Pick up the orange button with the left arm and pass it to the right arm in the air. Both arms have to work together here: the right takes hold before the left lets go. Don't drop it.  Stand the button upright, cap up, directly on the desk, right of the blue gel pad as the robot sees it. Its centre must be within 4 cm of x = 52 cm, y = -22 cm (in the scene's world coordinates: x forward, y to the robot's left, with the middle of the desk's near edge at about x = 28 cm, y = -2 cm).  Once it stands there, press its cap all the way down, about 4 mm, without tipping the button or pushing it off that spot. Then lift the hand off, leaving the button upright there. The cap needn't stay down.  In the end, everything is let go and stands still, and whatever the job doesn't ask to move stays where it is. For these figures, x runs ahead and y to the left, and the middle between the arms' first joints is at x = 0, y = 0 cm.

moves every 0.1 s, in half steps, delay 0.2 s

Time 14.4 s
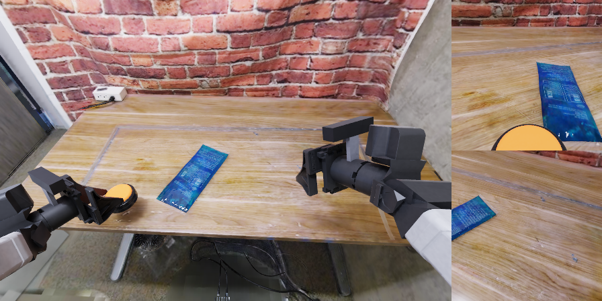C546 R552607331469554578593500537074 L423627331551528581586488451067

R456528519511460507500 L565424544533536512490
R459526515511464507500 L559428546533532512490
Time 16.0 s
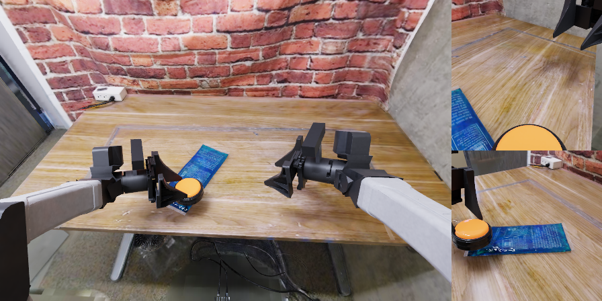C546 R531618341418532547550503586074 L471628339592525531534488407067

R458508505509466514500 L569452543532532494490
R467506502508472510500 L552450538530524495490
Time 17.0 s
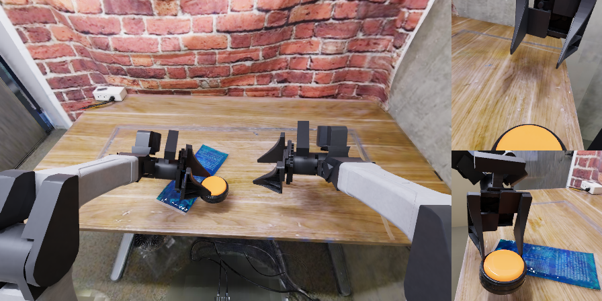C546 R521619343405520526526499597074 L489629341597524506509488401067

R487516492493488504500 L527446539530512490490
R489516493493490504500 L522448537530508490490
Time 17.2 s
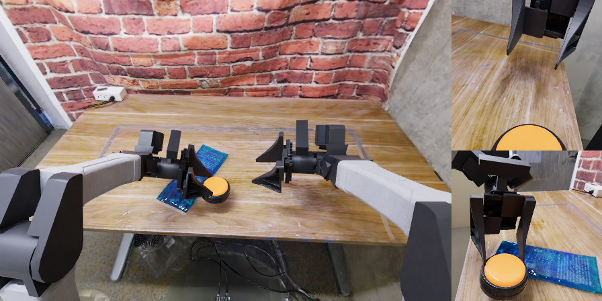C546 R520619344405519523524498597074 L490629342597524504507487401067

R492514494492492502500 L516450535529506491490
R493516492492494502500 L513450534529504491490
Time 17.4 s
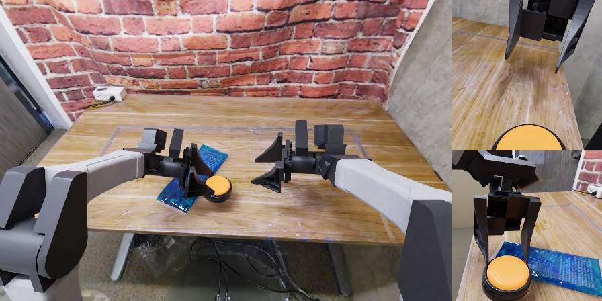C546 R520619344404519522522498598074 L491629342597524502505488401067

R493516492492496502500 L512448536529504491490
R493516492492496502500 L512448536530504490490
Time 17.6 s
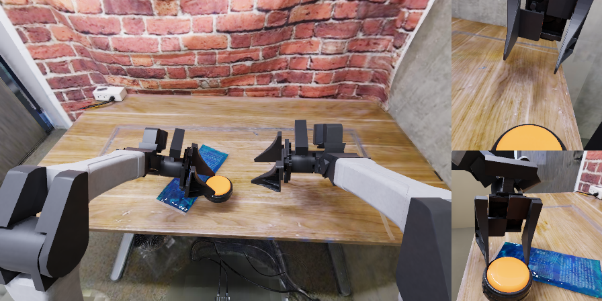C546 R520619344404518521521498598074 L491629342597524502505488401067

R494514494494496502500 L511452534529504491490
R496512495 L509464529525504492490
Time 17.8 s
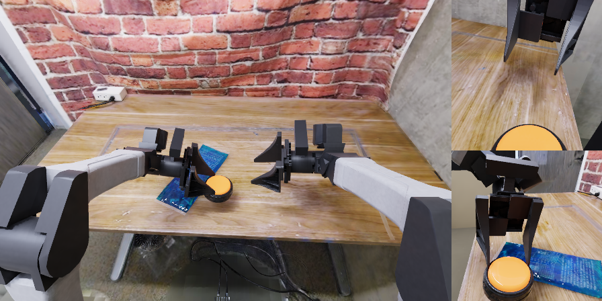C546 R519619344404518520520499598074 L492628342597523502504489401067

R499506498 L507474521520502496490
L506484517516500497490
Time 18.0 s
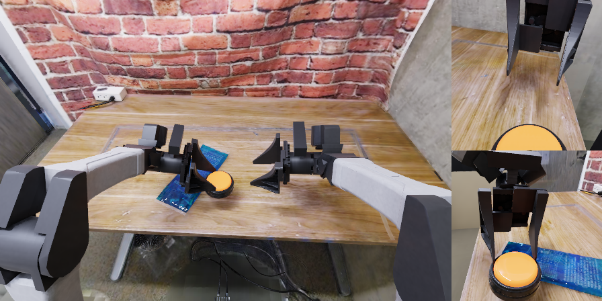C546 R519620343403518519519501598074 L492625344598521502503493400067

L502490512512500498490
R501496502 L501494508506500500490
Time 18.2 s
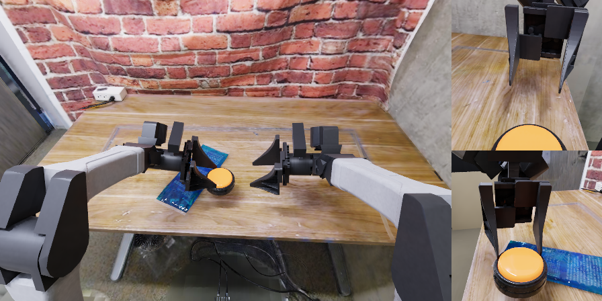C546 R519621343403518518519502598074 L493623345598520502502496400067

hold
R501496502
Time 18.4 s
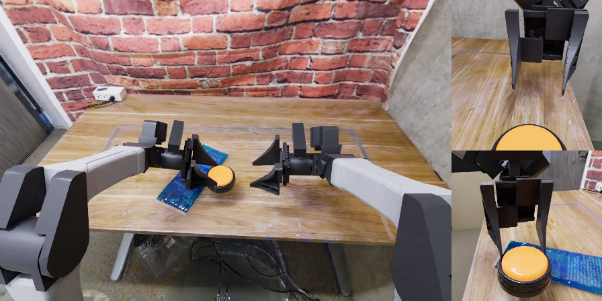C546 R519621342403518518519502598074 L493623346598519502502500400067

R501496502
hold
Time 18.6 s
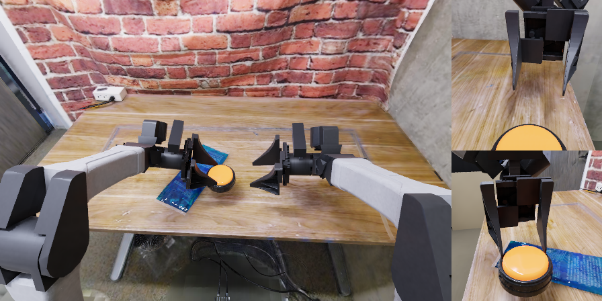C546 R519621343403518518519502598074 L493622346598519502502501400067

hold
hold
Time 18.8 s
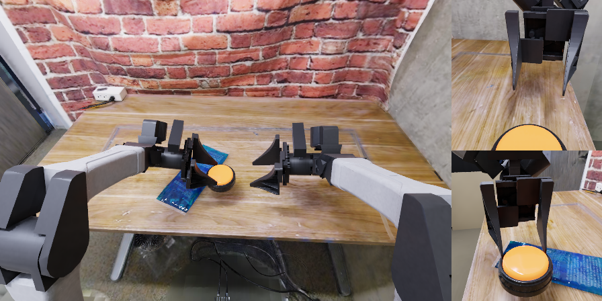C546 R519621343403518518519502598074 L493622346598519502502501400067

hold
hold
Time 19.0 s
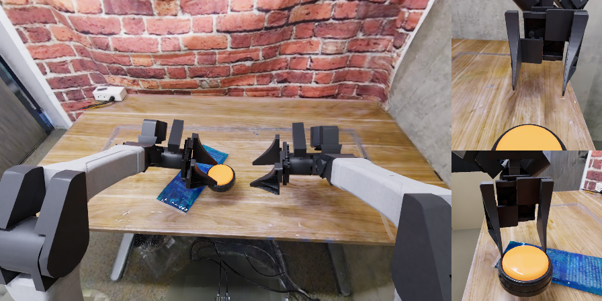C546 R519621343403518518519501598074 L493622346598519502502501400067

hold
hold
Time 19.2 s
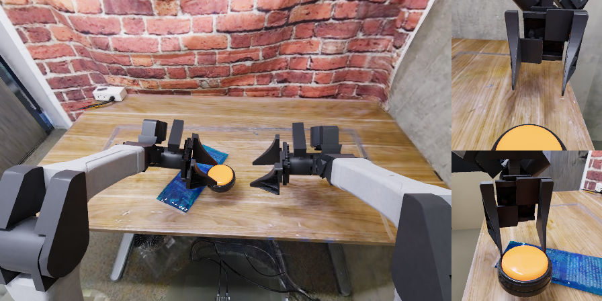C546 R519621343403518518519501598074 L493622346598519502502500400067

hold
hold
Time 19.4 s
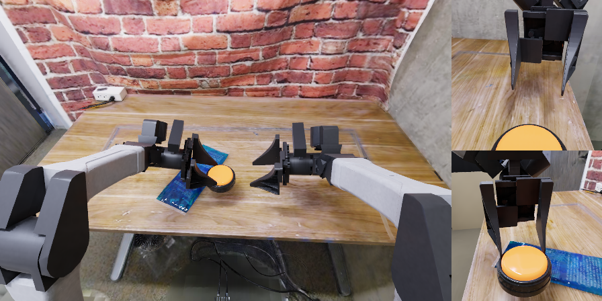C546 R519621343403518518519501598074 L493622346598520502502500400067

R471504501497502499500
R442508502495502497500
R423512504494502496500
R442516502494504496500
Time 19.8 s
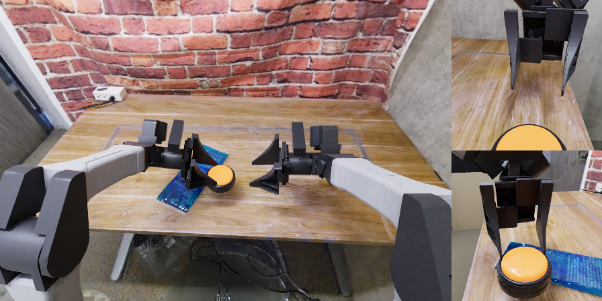C546 R517620343403518517518502598074 L493622346598520502502500400067

R459518511494508496500
R471524516494510496500
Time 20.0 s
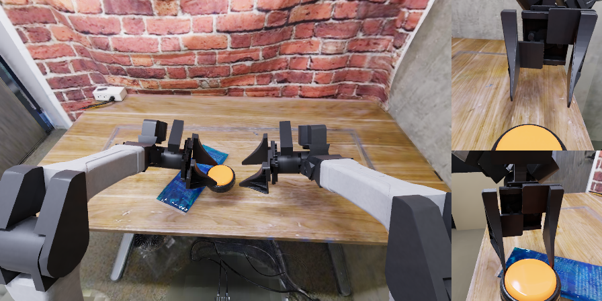C546 R509620342403518514515502599074 L493622346598520502502500400067

R474528517494510496500
R477530514494508496500
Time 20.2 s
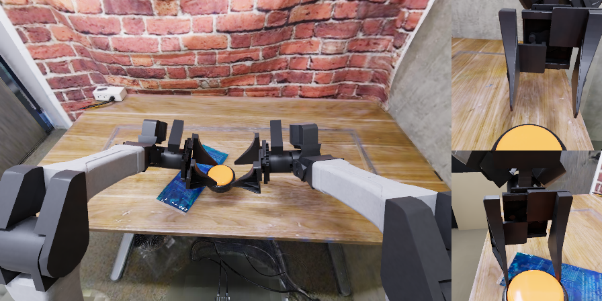C546 R506619342403518514515502599074 L493622346598520502502500400067

R474528511495506497500
R480524511495508497500
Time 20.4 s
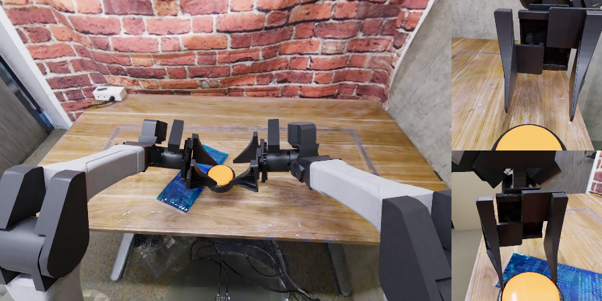C546 R504620343403519516516502599074 L493622346598520502502500400067

R483520514497508499500
R489520510497506499500
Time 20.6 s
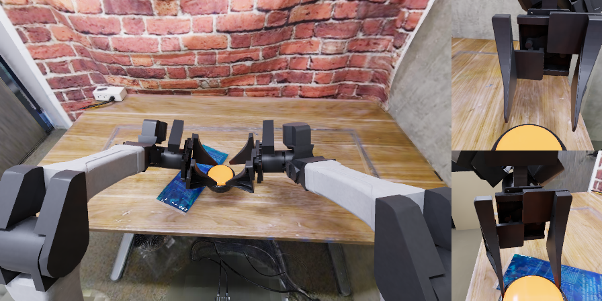C546 R502620343403519515516503599074 L493622346598520502502500400067

R490522509497506497500
R492524509495506497500
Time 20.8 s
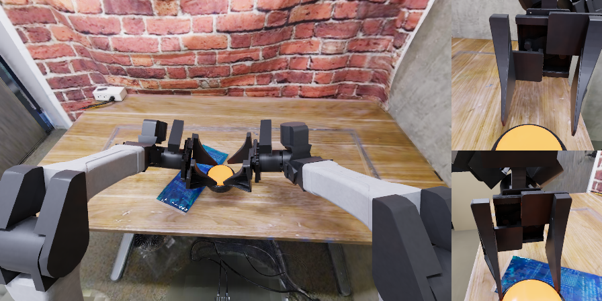C546 R500620344403519516517502599074 L493622346598520502502500400067

R494524508497506497500
R496524508497506497500
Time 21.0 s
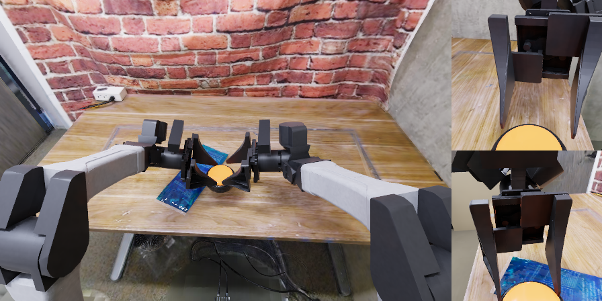C546 R499620344403519516517502599074 L493622346598520502502500400067

R500528506497504499500
R502532506
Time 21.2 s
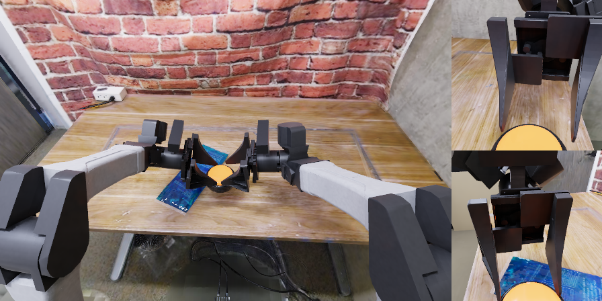C546 R499621344403519516517502599074 L493622346598520502502500400066

R501532504497504497500
R503530501495504497500
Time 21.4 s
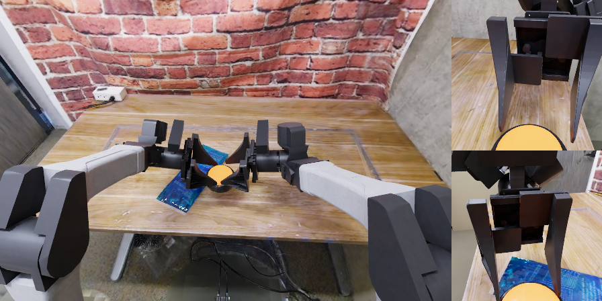C546 R499621344403519517517502598074 L493622346598520502502500400066

R503526501495504497500
R503526501495504497500
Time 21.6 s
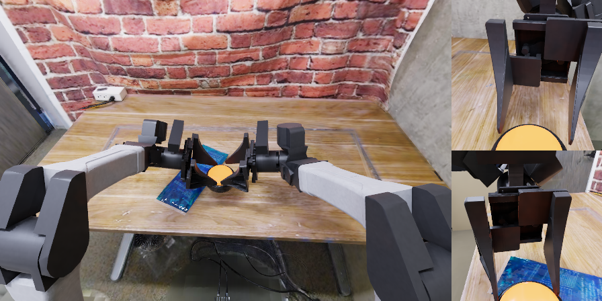C546 R499622345403519517517502598074 L493622346598520502502500400066

R503526501495504497500
R503526501495504497500
R503524501495504497500
R502518499
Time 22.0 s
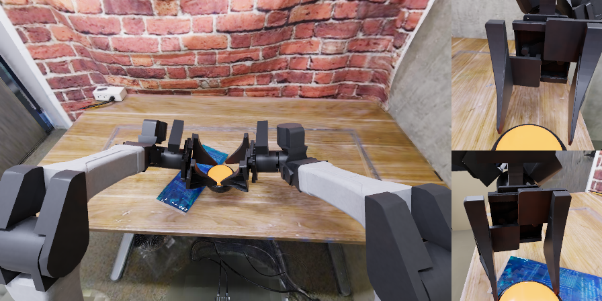C546 R499622345403519517517502598074 L493622346598520502502500400066

R502510499
hold
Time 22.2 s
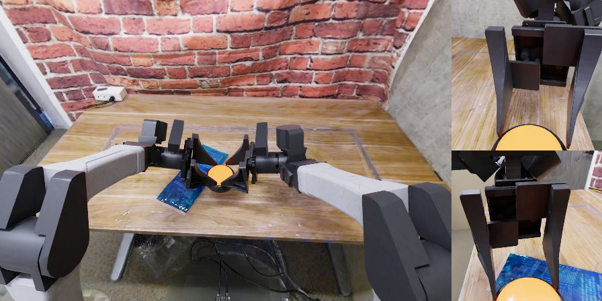C546 R499624345404520517518503598074 L493622346598520502502500400066

hold
hold
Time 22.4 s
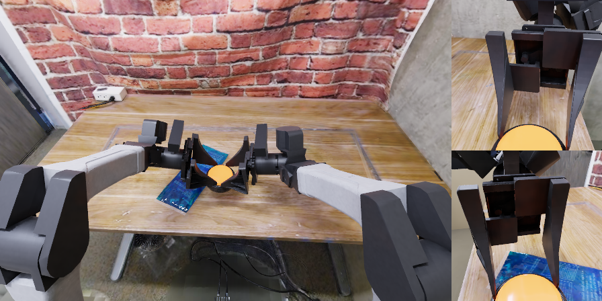C546 R499625345404521518519504598074 L493622346598520502502500400066

R499500498500500500460
R499500498500500500460
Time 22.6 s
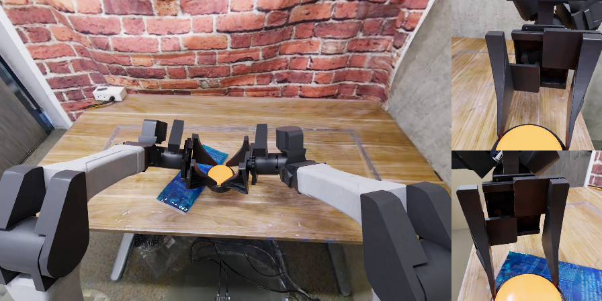C546 R499625345404521518519504598074 L493622346598520502502500400066

R499500498500500500460
R499500498500500500460
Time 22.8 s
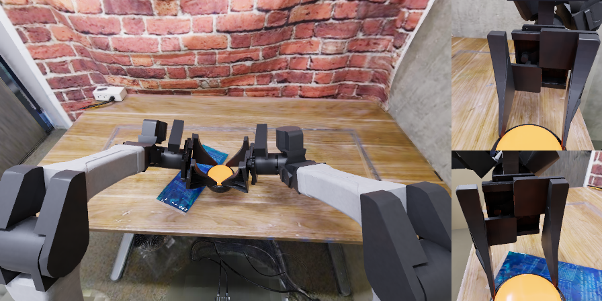C546 R499625345404521518519503598066 L493622346598520502502500400066

R501500497500500500460
hold
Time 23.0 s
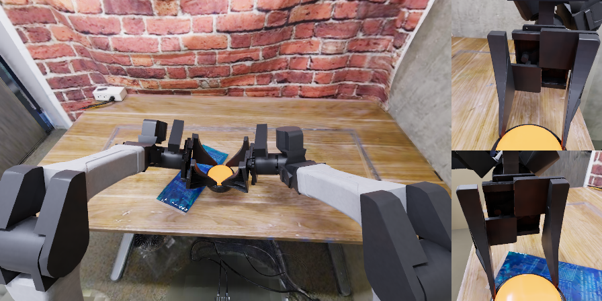C546 R499625345404521518519503598065 L493622346598520502502500400066

hold
hold
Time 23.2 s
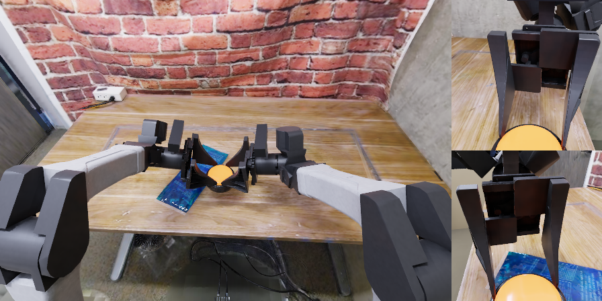C546 R499625345404521518519503598065 L493622346598520502502500400066

hold
L499500498502500499514
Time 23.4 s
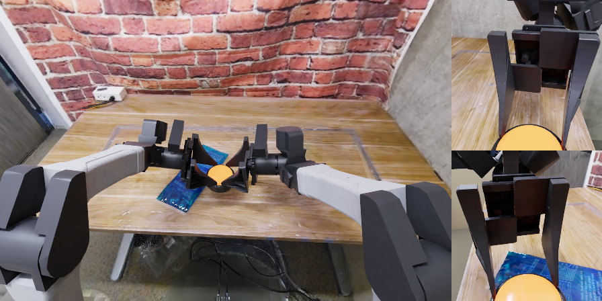C546 R499625345404521518519503598065 L493622346598520502502500400066

L499500498502500499509
L501500497500500500509
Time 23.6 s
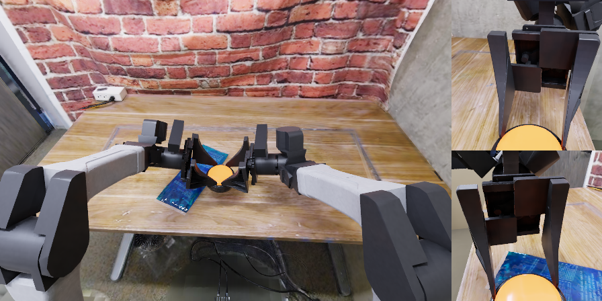C546 R499625345404521518519503598065 L493622346598520502502500400066

R499498496
R498490501 L500502494
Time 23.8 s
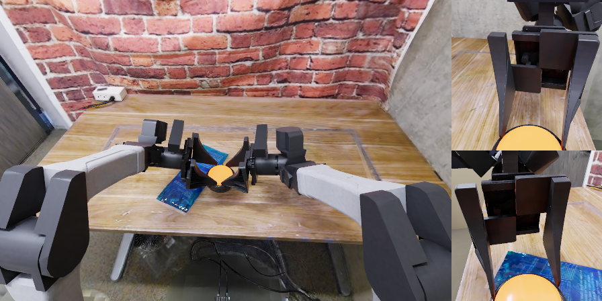C546 R499626345404521519520503598065 L493622347598520502502501400073

R497484505 L498504494
R497484505 L498504494
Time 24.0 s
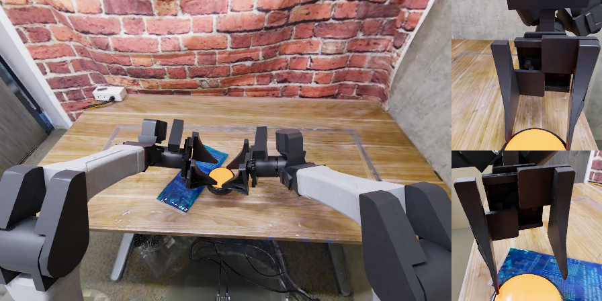C546 R499627344404522518520505598065 L493622347598520503502502400074

R497486505 L500504494
R520484504505502503490 L483498493496498499500
R541482504505506503490 L464494493496496501500
R565480506505516503490 L449486491496486501500
R589480509505528503490 L432476492499478503500
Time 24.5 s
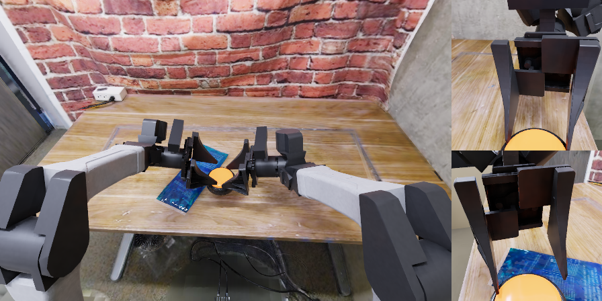C546 R500627344404522519520505598065 L493622347598520503502501400074

R586478512507530502490 L436466496503476503500
R583476523509534501490 L439456505506472506500
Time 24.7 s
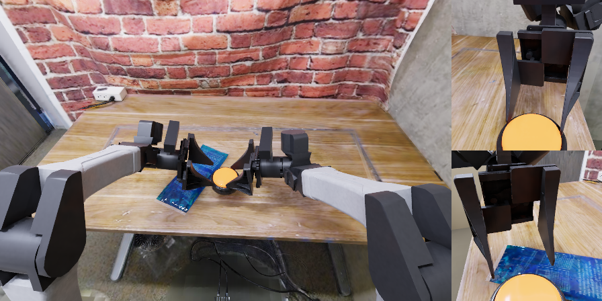C546 R505627344405522522524506597065 L489623346598520505506498400074

R584478532513538500490 L440458511507468508500
R578482532511536501490 L444468508505470509500
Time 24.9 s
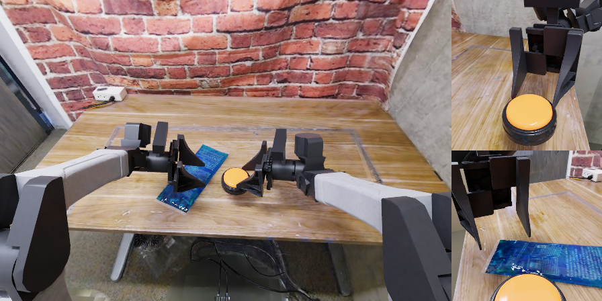C546 R512627344407522529532507595065 L483620344597520511512497401074

R585486536511540501490 L440468509503468510500
R587486541513542500490 L436468510503466510500
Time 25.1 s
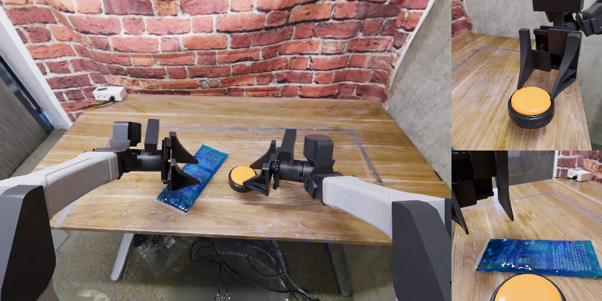C546 R518627346410522537540507592065 L479617344596521517518498402074

R582486539513540500490 L441470506501468508500
R585486542512540498490 L446470507501468508500
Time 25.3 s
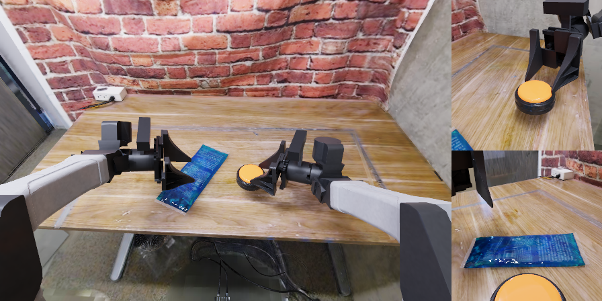C546 R524627348414522545548507588065 L475615344594523524525499403074

R588486545512542498490 L450472508501470508500
R581488541512540498490 L458478505500474506500
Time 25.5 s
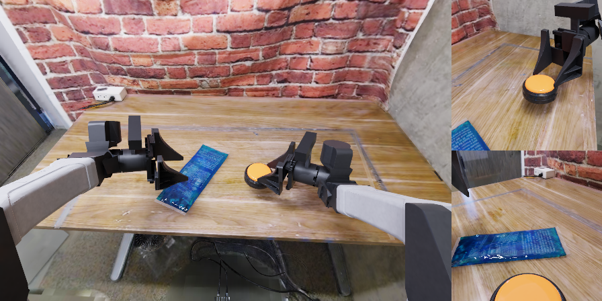C546 R530629350418522553556507583065 L471612344592524531532499405074

R585498542512542498490 L468486506500482506500
R587506541512544498490 L479494507501488504500
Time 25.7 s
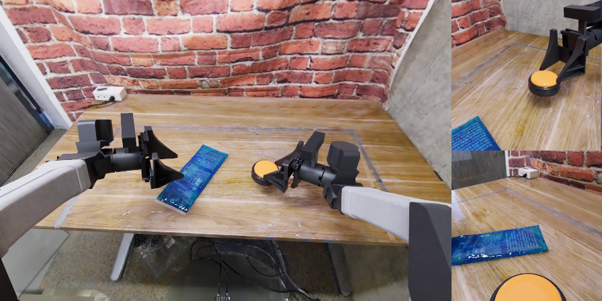C546 R536629353424522561563506577065 L468610344590525536538500407074

R581508541510540499490 L487500506501492504500
R583524542508542499490 L489500506501492504500
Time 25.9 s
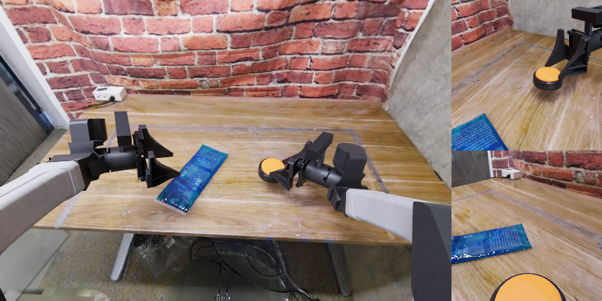C546 R541629355430522568570505571065 L466608344588525539541500409074

R583542542506544498490 L489500506501494504500
R575552537504542499490 L491500505501494504500
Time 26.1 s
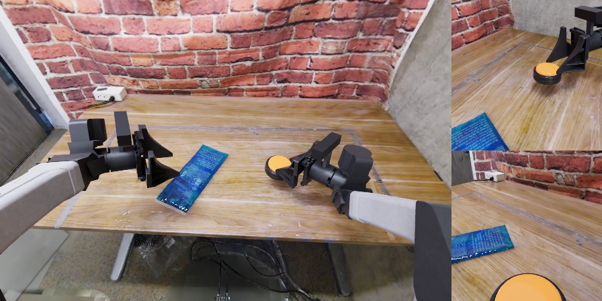C546 R547629358437520575577503564065 L466608344588526540541499409074

R564564530504532499490 L491498505503494503500
R554566525506524498490 L494498502
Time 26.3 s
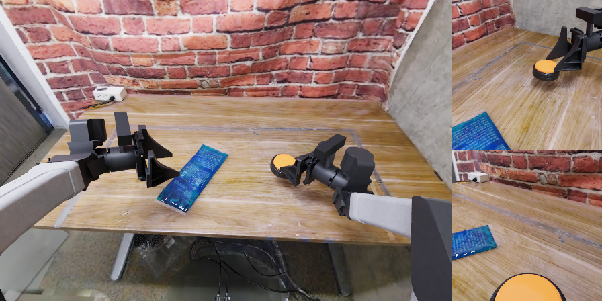C546 R552632360444520580582502557065 L465609344588526541542499409074

R540554519508516499490 L496498501
R529542512508512499490
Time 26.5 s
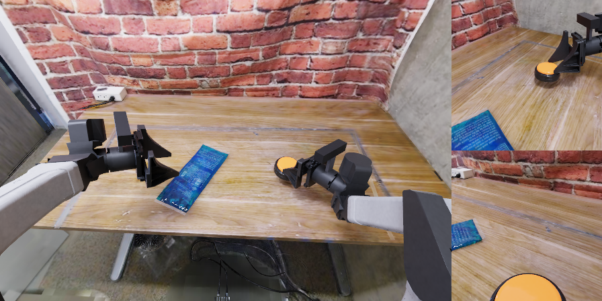C546 R555638362450521584586503551065 L465609344587527542543500410074

R520522508508508499490
R515512508510506499490
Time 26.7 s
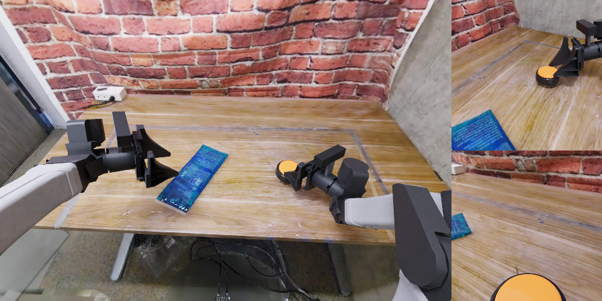C546 R558643363452522585587503549065 L465609344586527543544501410074

R514508506508506498490
R514510504506506498490
